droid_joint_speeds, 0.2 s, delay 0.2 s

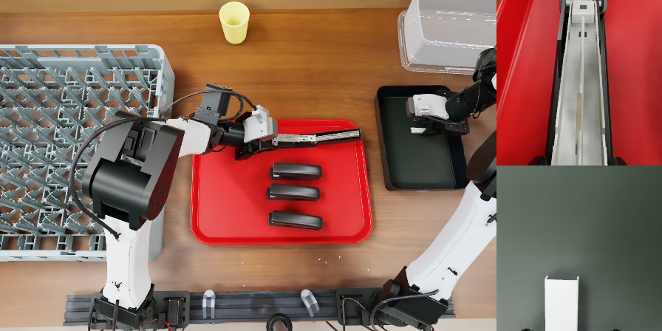R joints -27 138 109 -67 -11 -115, 402 -411 18, -2 24 -97, 100 -6 -3, 33. L joints -19 129 66 5 54 54, 371 -34 16, 2 -87 -49, -100 -2 0, 29. Camera 64 30 785, 31 0 -95, -2 -100 0

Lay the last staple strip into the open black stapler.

[0.00, 0.02, 0.03, 0.00, 0.00, 0.00, 0.66, 0.00, 0.00, 0.00, 0.00, 0.00, 0.00, 1.00]
